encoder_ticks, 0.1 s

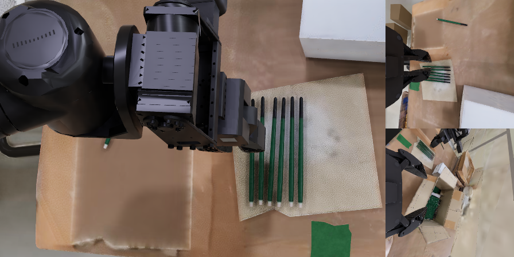R joints 4 -8 -47 -129 33 48 93, 372 -446 242, 74 30 -60, 38 -93 -1, 92. L joints -66 9 -94 -71 158 22 76, 350 -60 53, -14 0 -99, 1 -100 0, 18. Camera 297 -207 698, 11 30 -95, 3 -95 -30
2094,1960,1517,575,2419,2594,3112,92,1294,2152,977,1235,3843,2303,2912,18

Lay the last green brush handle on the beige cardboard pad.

2094,1960,1517,575,2419,2594,3112,92,1293,2152,974,1235,3841,2306,2912,18
